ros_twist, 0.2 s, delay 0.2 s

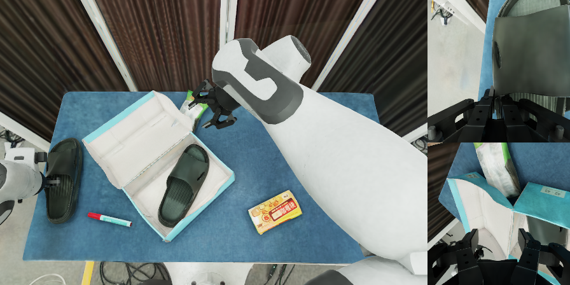R 599 68 195, -12 65 -75, -60 -65 -47, 55. L 392 545 47, 16 27 -95, 20 -95 -24, 5. Camera 256 -8 868, 36 4 -93, 9 -100 -1

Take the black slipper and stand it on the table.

right_twist: {linear: {x: 0.000, y: 0.000, z: 0.000}, angular: {x: 0.00, y: 0.00, z: 0.00}}
right_gripper: {position: 0.055}
left_twist: {linear: {x: 0.007, y: 0.000, z: -0.010}, angular: {x: -0.02, y: -0.01, z: 0.00}}
left_gripper: {position: 0.036}
